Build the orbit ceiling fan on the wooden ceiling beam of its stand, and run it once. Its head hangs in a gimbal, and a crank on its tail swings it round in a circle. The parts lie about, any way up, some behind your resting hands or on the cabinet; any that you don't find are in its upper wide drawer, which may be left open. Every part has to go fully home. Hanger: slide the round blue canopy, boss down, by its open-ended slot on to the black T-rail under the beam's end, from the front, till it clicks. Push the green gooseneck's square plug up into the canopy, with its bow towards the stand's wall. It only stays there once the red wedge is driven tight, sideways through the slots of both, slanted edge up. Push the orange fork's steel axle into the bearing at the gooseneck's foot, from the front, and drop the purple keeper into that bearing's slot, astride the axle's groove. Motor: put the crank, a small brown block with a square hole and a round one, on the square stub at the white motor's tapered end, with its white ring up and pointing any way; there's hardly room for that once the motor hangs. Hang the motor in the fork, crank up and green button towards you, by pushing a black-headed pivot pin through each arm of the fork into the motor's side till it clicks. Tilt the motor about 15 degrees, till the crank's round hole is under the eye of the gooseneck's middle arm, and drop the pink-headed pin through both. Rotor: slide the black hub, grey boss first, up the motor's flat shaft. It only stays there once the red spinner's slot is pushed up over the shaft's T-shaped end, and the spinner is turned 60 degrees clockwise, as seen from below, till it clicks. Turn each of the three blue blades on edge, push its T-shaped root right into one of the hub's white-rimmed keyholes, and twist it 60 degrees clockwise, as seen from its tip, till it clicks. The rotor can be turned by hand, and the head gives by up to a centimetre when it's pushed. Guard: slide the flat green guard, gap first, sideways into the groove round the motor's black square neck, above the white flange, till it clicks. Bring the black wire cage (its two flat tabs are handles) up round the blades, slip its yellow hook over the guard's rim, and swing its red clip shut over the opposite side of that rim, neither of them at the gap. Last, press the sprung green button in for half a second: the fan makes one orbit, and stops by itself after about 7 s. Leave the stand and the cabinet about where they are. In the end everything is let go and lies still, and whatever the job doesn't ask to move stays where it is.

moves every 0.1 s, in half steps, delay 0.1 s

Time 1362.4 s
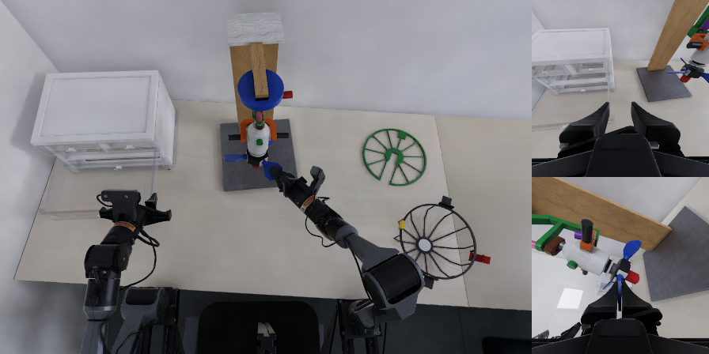C568 R507720346437517576533594506004 L425702319504563578600499496035

R521496483503500482498
R519496487503500486522
R513498491503498490522
R510500493502500494514
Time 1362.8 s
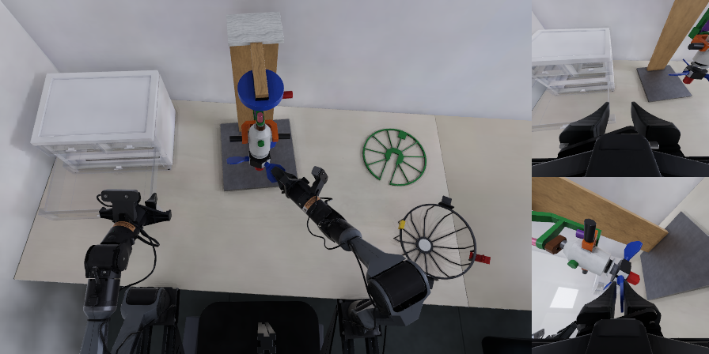C568 R509719345438520576537593507016 L425702319504563578600499496035

R507506492500500494500
R508506494
R505506492
R507506492
R505506492
R506506494
R511506487
R517504481
R524502470
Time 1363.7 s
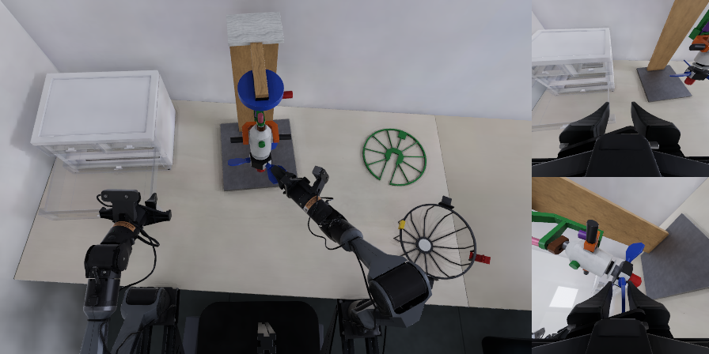C568 R509718344438519576538592507024 L425702319504563578600499496035

R530504466
R534504460
R534506462
R530506464
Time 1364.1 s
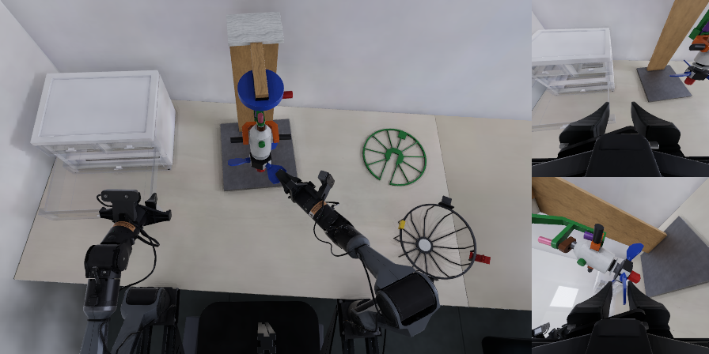C568 R514716339438519576538592508024 L425702319504563578600499496035

R522508475
R519510477
R519510477498500494500
R521512477498500494500
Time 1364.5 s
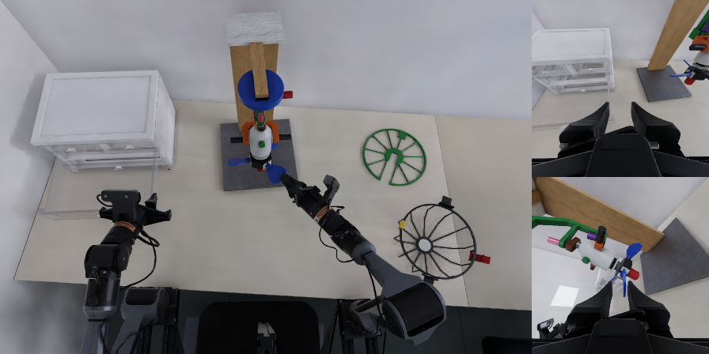C568 R516715336438519576538592508024 L425702319504563578600499496035

R521510477498500494500
R519512477
R519510477
R517512483
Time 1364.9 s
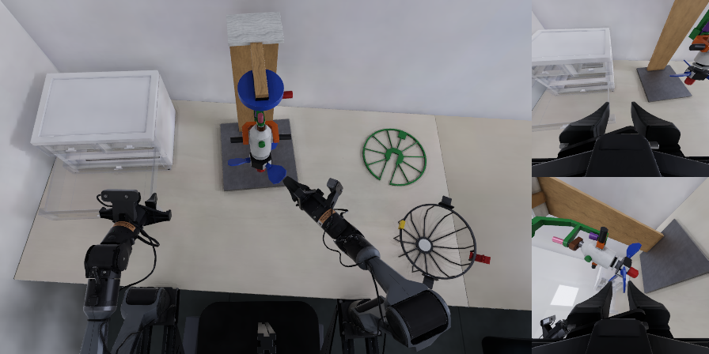C568 R518714334438518576538592509024 L425702319504563578600499496035

R513514487
R509516489496500496500
R507516490
R507514492
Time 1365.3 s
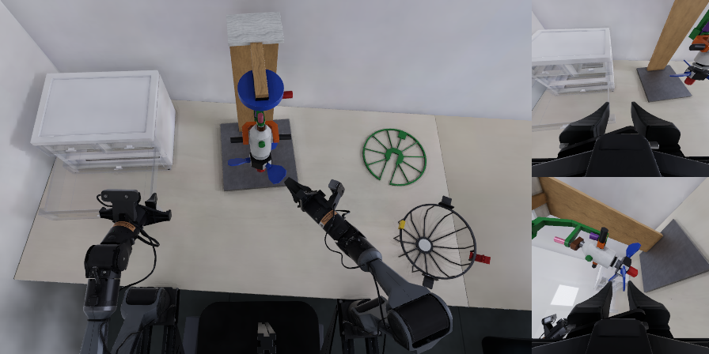C568 R518714334438519576538592509024 L425702319504563578600499496035

R507514492
R507514492
R509514491
R509514491
R507514492
R507514492
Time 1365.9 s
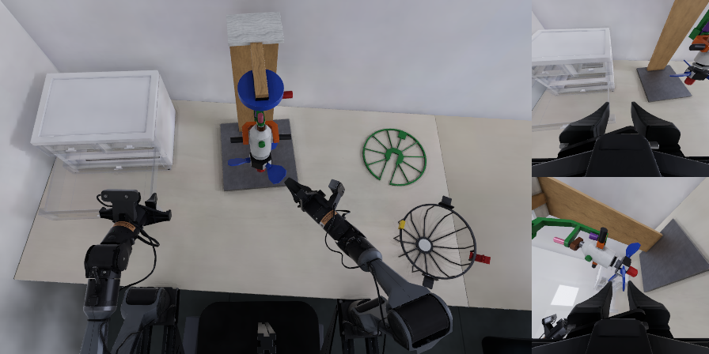C568 R518714334438519576538592508024 L425702319504563578600499496035

R507512492
R507512490
R507514492
R529518512499508484533
R550524535500516472533
R550522537500516470518
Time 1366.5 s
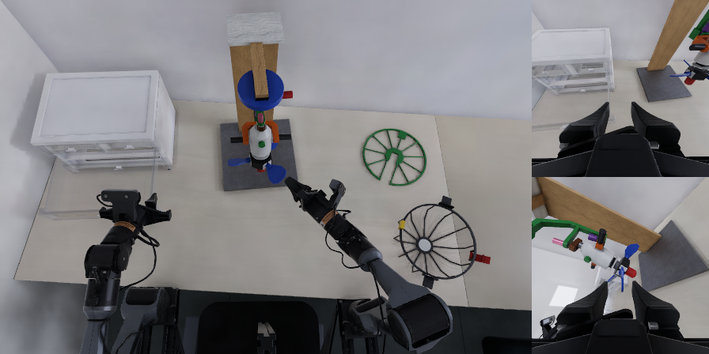C568 R521715336441522578543590507054 L425702319504563578600499496035

R557522541498518468500
R567526542496520464500
R560526536496518468500
R566526536494518468500
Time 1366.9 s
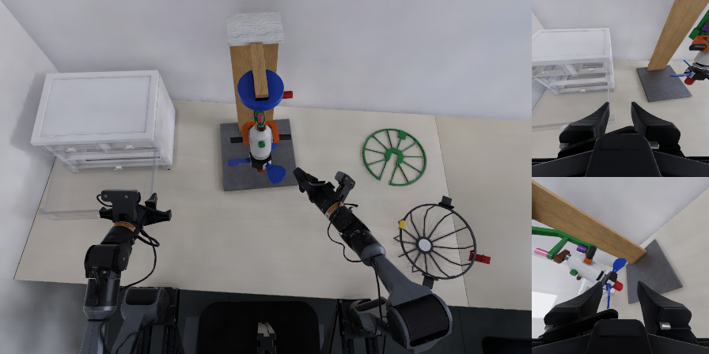C568 R530717343453530583557582503056 L425702319504563578600499496035

R572526538492518466500
R568526534490516471500
R572528534488514469500
R574530535488516467500
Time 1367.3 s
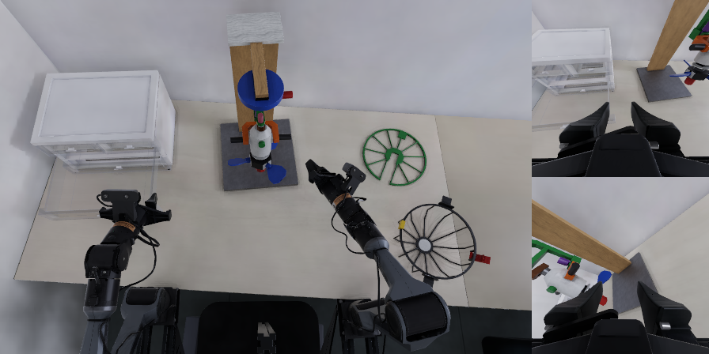C568 R540719349466538586568573494056 L425702319504563578600499496035

R570530532488516469500
R574530533486516469500
R578530535484516469500
R578530533484516471500
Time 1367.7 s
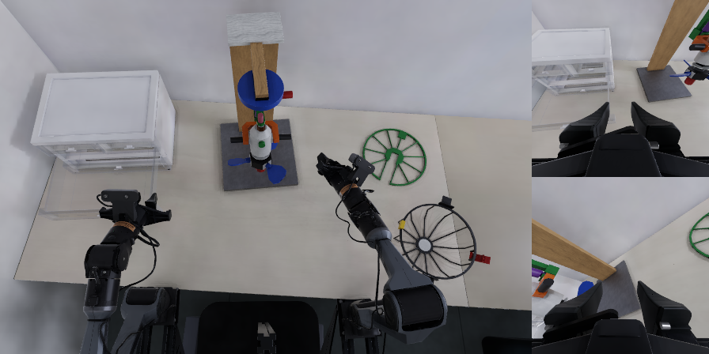C568 R551722356480547586577561484056 L425702319504563578600499496035

R578532533482516471500
R580532535482518471500
R580532535482518473500
R584532531480516473500
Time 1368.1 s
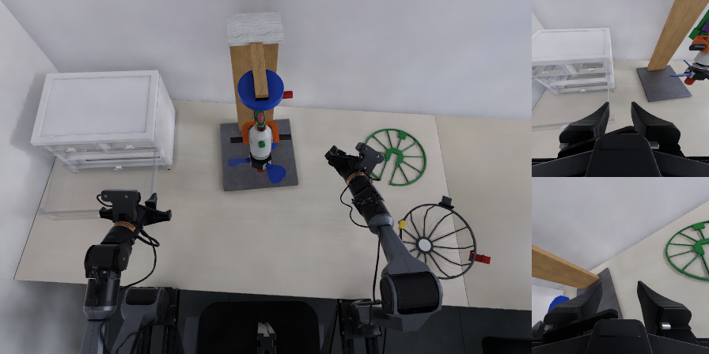C568 R562725363494555583583549473056 L425702319504563578600499496035

R588534525476516473500
R589536520474514476500
R589540514471514478500
R589542510469512480500
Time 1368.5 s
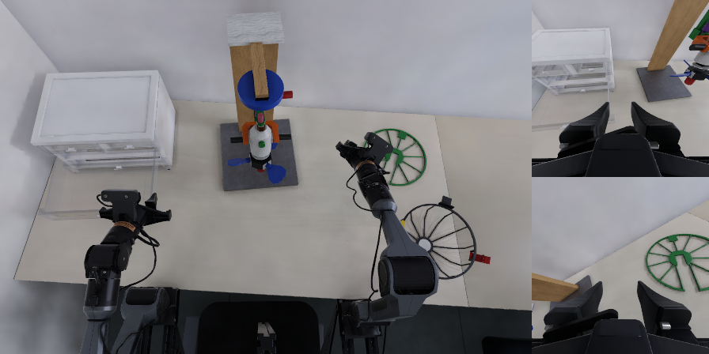C568 R575729369508564576586535462056 L425702319504563578600499496035

R584540505469510480500
R586544499467508482500
R586546495463508486500
R578544493465506488500
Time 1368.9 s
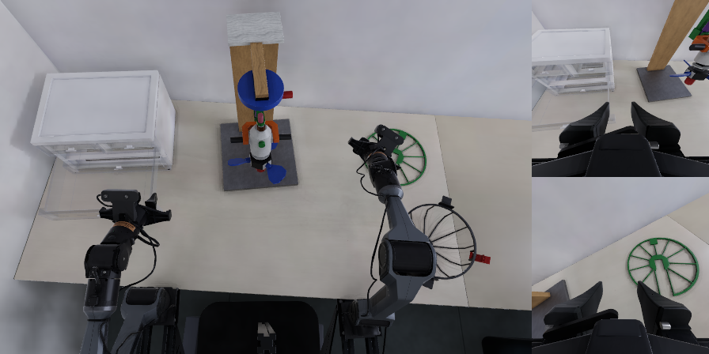C568 R589735371519574565586519453056 L425702319504563578600499496035

R575548485461504492500
R577552481460502495500
R567546480464500496500
R559546476464498500500
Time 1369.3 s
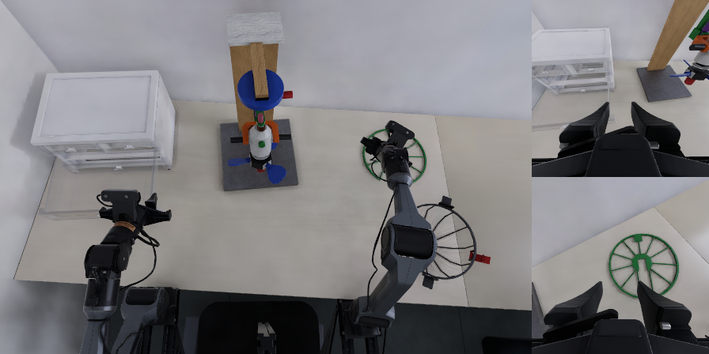C568 R601742371522584549585508448056 L425702319504563578600499496035

R551542475464494502500
R546538473466494504500
R534530474474494506500
R526526474478494505500
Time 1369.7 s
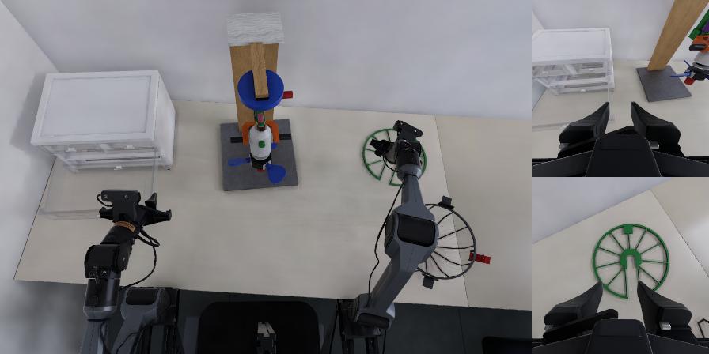C568 R607747370520590538587502450056 L425702319504563578600499496035

R523524477480494507500
R521522479482494507500
R517520479482494507500
R515518479484496505500
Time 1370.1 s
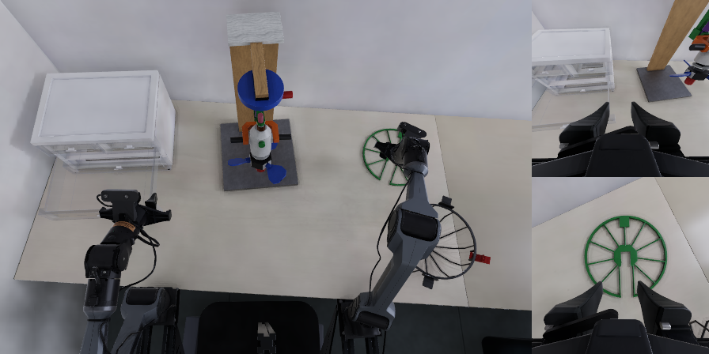C568 R611750368516594531588501453056 L425702319504563578600499496035

R513516479484496505500
R515516479486496505500
R513514479486496505500
R509510481490498505500
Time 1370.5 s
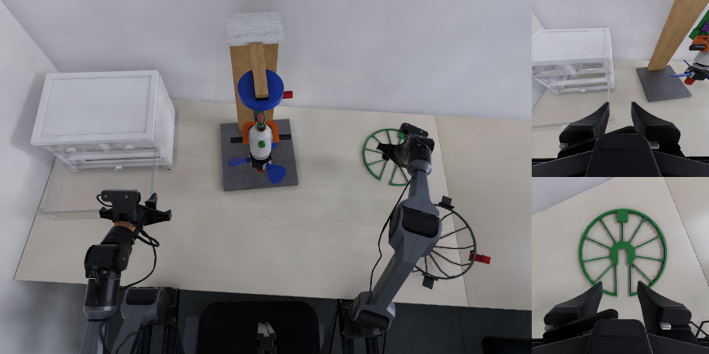C568 R613752367513596526589500455056 L425702319504563578600499496035

R505506484492498502500
R503506486494498502500
R503504486
R503504486
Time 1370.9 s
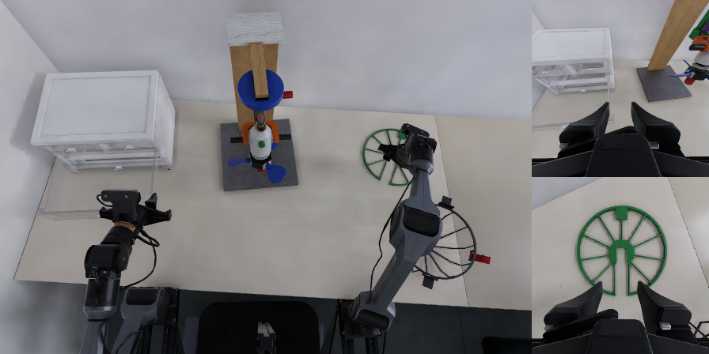C568 R614753367511596525590501456056 L425702319504563578600499496035

R503504486
R503504486
R503504486
R501504488
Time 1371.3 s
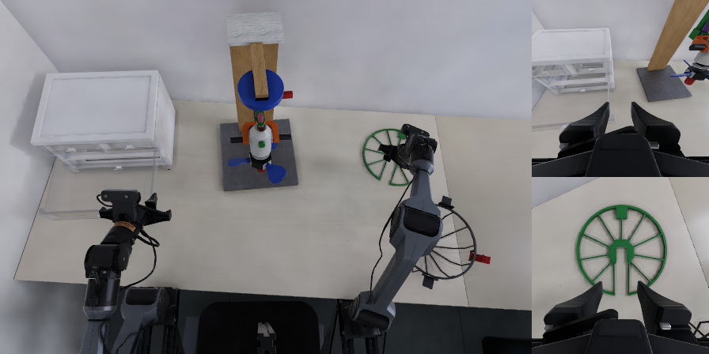C568 R614753366511596524590501456056 L425702319504563578600499496035

R500502492
R500502494
R500502496
R500502496
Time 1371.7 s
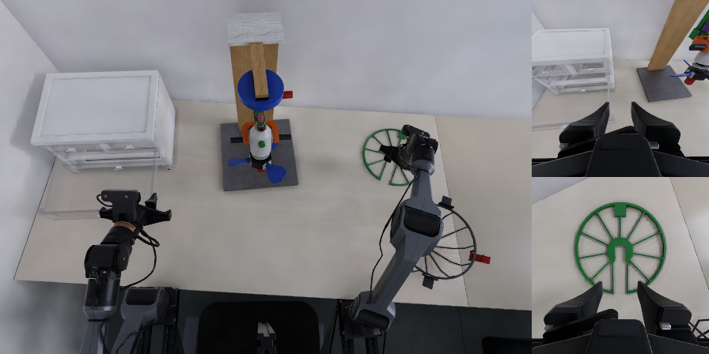C568 R614753365511597523590500456056 L425702319504563578600499496035

hold
R498502496
R498502496
hold
R498502496
hold
R498502496
R500520502494500502500
R502536508490500505500
R505550514488500505500
R507550518488500505500
R505532514492500504500
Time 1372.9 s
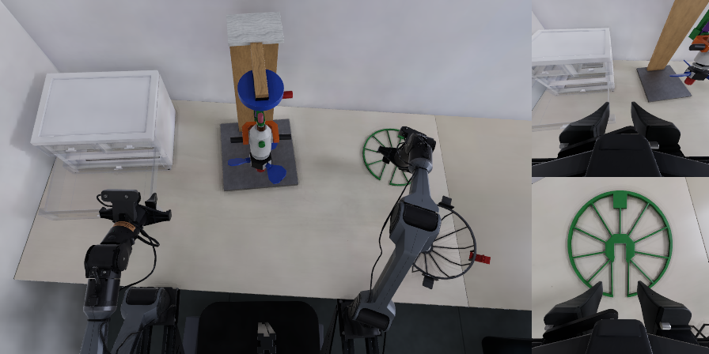C568 R614760366508598517590500456056 L425702319504563578600499496035

R505526510494500504500
R505524510494498502500
R505520510
R504520506494500502500
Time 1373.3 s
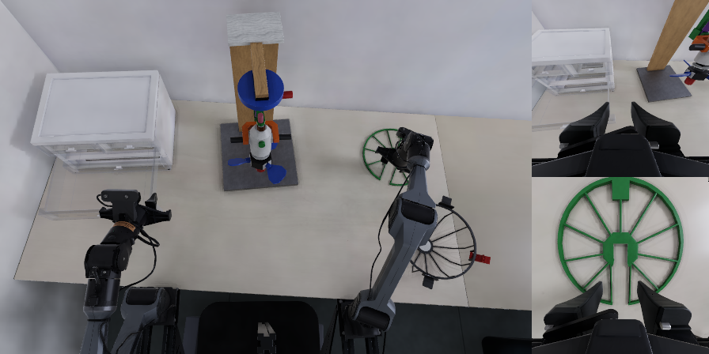C568 R615765368507599513590500456056 L425702319504563578600499496035

R502518504
R502516504496500502500
R502516504
R502514506
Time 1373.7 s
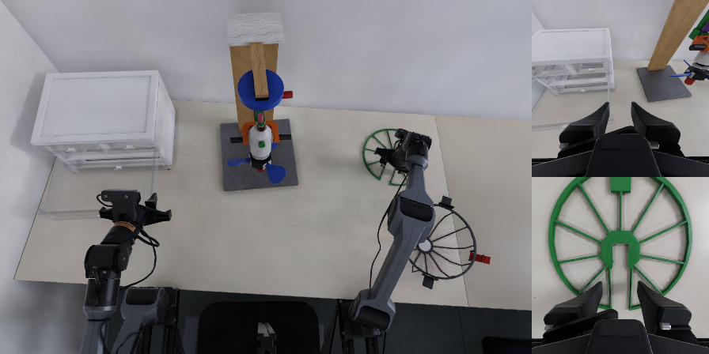C568 R615769368505599510590500456056 L425702319504563578600499496035

R502514506498500502500
R504512506
R502506504
R502502504
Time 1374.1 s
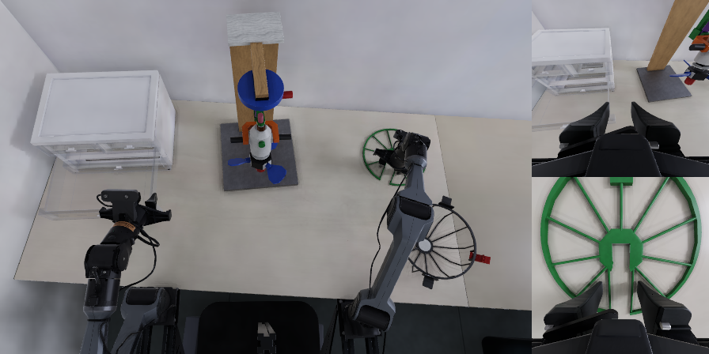C568 R615771368504600509590500456056 L425702319504563578600499496035

R502498504
R502498504
R502498504
R502498504
R502498504
R502500504
hold
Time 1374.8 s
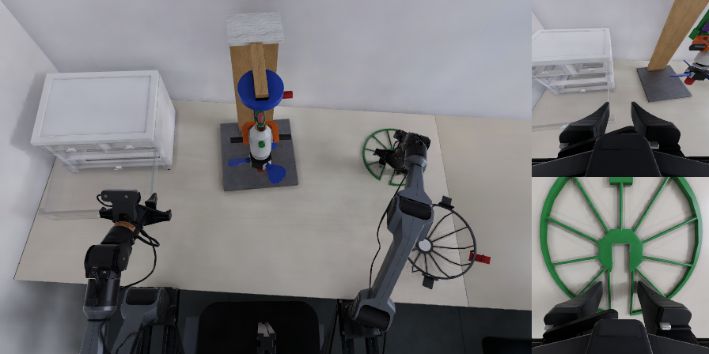C568 R615771368504599509590500456056 L425702319504563578600499496035

hold
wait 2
R502502502
R500506500
R500506500
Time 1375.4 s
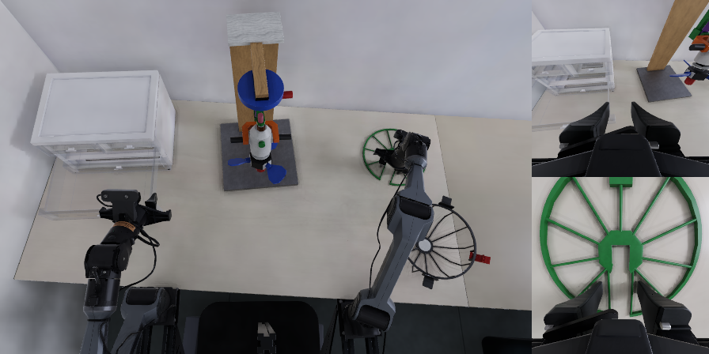C568 R615771368504599509590500456056 L425702319504563578600499496035

R500504500
R500504498
R500504498
R500504498
R500504498
R500504498
R500504498
R500504498
R500504498
R500504498
R500504498
R500504498
R498504498498500500460
R500504498500500500460
R498504498500500500460
